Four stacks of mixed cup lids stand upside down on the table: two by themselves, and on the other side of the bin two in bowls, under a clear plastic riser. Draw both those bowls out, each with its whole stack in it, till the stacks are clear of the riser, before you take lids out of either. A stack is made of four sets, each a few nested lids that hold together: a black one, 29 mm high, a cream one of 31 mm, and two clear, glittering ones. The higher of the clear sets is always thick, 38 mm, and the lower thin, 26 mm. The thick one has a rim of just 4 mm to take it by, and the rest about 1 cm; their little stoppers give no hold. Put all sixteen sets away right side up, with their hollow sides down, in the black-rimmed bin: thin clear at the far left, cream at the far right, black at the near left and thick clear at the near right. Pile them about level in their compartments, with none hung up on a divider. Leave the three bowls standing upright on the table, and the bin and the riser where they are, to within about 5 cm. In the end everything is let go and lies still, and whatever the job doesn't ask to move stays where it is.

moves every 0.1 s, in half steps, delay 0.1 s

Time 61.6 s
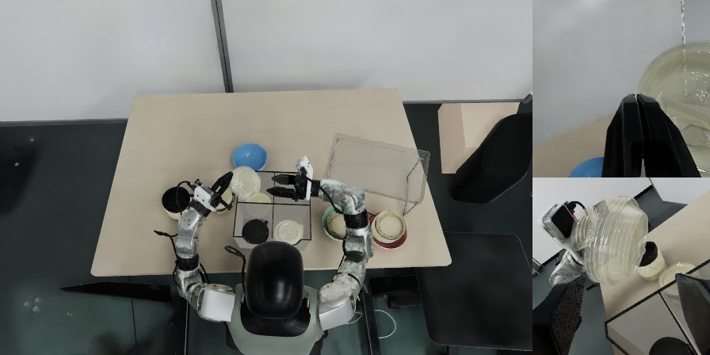C559 R503701363402508516518555581066e564713320 L476697367559467574580511441002e445740301

R494500494 L500508502
R494500494 L500506502
R496500494
R496500496
R498500496
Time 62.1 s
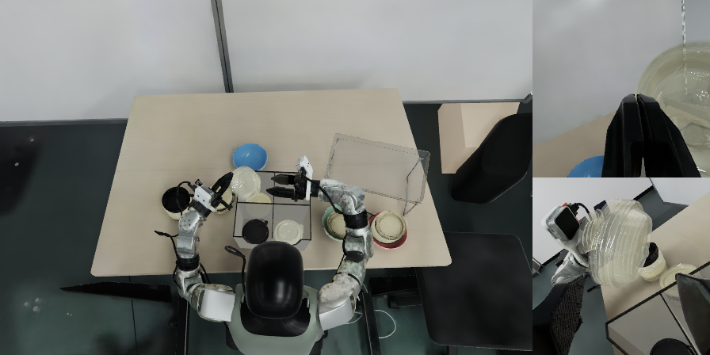C559 R502700362402507516517555582066e564713320 L476698368559468574580511441002e445740301

R498502498
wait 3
R486500499 L498498498500496502499
R476500497 L498498496502494502499
R472498495 L500496492504494504499
R478496497 L498494494504492502499
